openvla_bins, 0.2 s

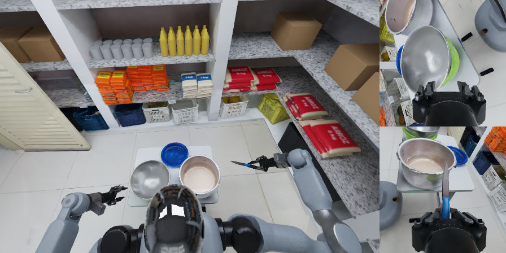R 375 245 1073, -60 27 75, 13 -89 43, 20. L -380 390 1000, 39 17 91, -35 94 -3, 55. Camera 1205, -2 -63 -78

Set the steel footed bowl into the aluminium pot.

128 128 128 128 128 128 0 138 133 132 134 129 160 121
